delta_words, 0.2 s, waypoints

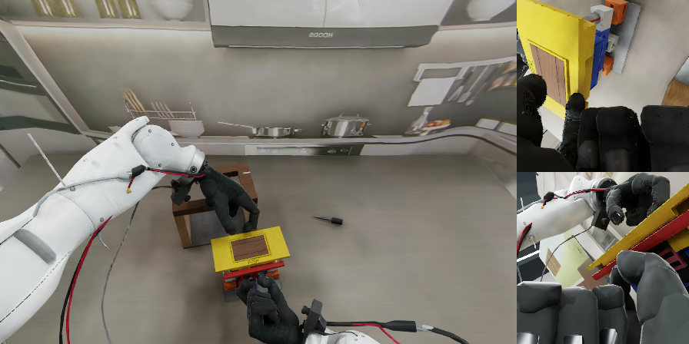R -1 569 282, -18 -27 95, 98 6 20, 0, tips -6 -142 170, -12 -154 168, -15 -132 119, 0 -126 108, 13 -127 98. L -34 516 365, 33 39 -86, 59 62 51, 29, tips -12 137 189, -11 174 184, -9 142 118, 2 139 106, 16 129 87. Camera 694, 1 69 72, 100 -1 0

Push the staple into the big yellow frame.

R left 2 down 1 away 11 tipaway 0l500500500 L right 0 ccw 1 open 1t501501500i501499500
